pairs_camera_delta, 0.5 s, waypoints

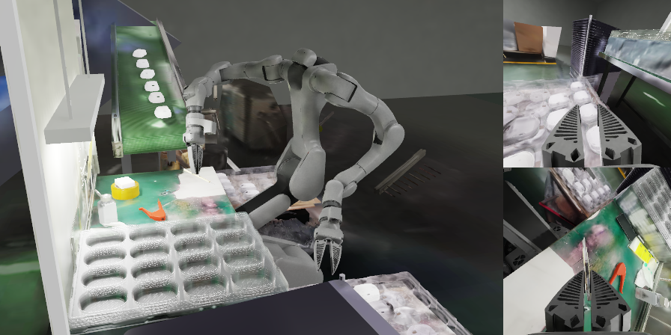R -232 13 1931, 2 99 -14, -46 -11 -88, 13. L 253 344 1589, -18 75 -64, -98 -21 4, 42. Camera 1064, 0 -94 -34

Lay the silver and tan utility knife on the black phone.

R: position x=+0 y=+0 z=+0 grip=-5 | L: position x=-179 y=-150 z=+90 rotation rx=+3.2 ry=+18.6 rz=+21.9 grip=-1
